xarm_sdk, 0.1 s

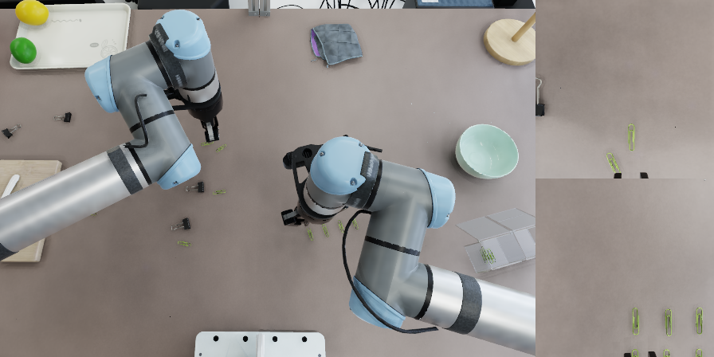R 351 -108 53, 0 -1 -100, 25 -97 1, 18. L 560 110 65, 0 0 -100, 98 19 0, 18. Camera 181 -11 785, 34 -1 -94, -1 -100 1
right.set_servo_cartesian([350.5, -108.5, 53.4, 179.6, -0.1, 14.7])
right.set_gripper_position(177)
left.set_servo_cartesian([559.8, 109.5, 65.1, 179.8, 0.1, 101.2])
left.set_gripper_position(176)

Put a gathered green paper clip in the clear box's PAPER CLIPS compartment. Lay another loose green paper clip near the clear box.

right.set_servo_cartesian([350.4, -107.4, 53.6, 179.6, -0.1, 14.7])
right.set_gripper_position(171)
left.set_servo_cartesian([561.1, 112.3, 64.7, 179.7, -0.1, 101.6])
left.set_gripper_position(170)
